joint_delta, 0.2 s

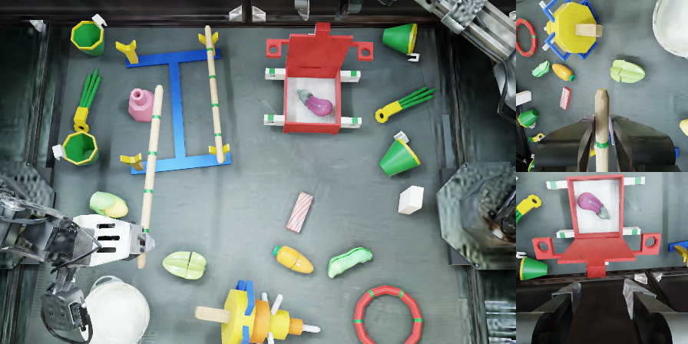R joints -40 15 -22 -5 92 55, 291 -126 242, 13 -1 -99, 7 100 0, 42. L joints -20 -23 34 10 52 69, -76 147 206, -3 -48 -88, 5 88 -48, 9. Camera -151 -21 908, 26 0 -97, 0 -100 0

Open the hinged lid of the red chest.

R500496502498499499501 L500500500500500500491
